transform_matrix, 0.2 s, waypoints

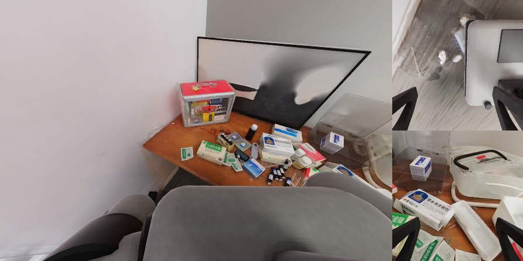R 85 -636 199, 73 -63 -26, -61 -77 16, 89. L 140 290 -187, 9 0 -100, 0 -100 0, 89. Base. Camera 66 61 569, 70 0 -72, 1 -100 1
right matrix: 0.309 -0.612 0.728 0.085 -0.043 -0.774 -0.632 -0.636 0.950 0.164 -0.265 0.199; gripper: 0.089
left matrix: 0.996 -0.003 0.089 0.140 -0.003 -1.000 0.002 0.290 0.089 -0.003 -0.996 -0.187; gripper: 0.089
base: 0.000 0.000 0.000

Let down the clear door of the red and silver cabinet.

right matrix: 0.314 -0.617 0.722 0.085 -0.042 -0.769 -0.638 -0.636 0.948 0.170 -0.268 0.198
left matrix: 0.997 -0.006 0.079 0.140 -0.005 -1.000 -0.001 0.290 0.079 0.000 -0.997 -0.187
base: 0.004 -0.001 0.019
